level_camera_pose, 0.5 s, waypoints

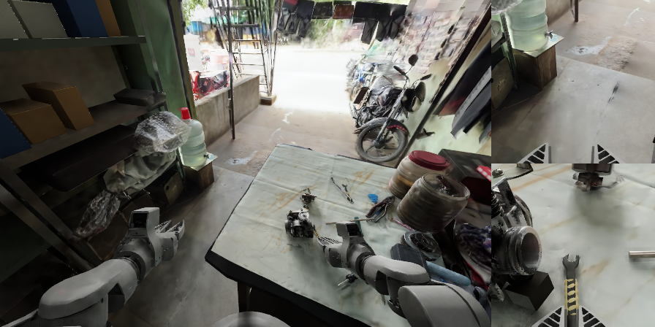R 285 630 373, -7 71 70, 100 0 10, 7. L -220 492 343, -1 59 81, 100 0 2, 30. Base. Camera 649, 0 59 81, 100 0 0
R571658343493571570600500510007 L445623336499559581600500502030 B500500500

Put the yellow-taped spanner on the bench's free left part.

R574633346496561579600500505000 L445623336499559581600500502031
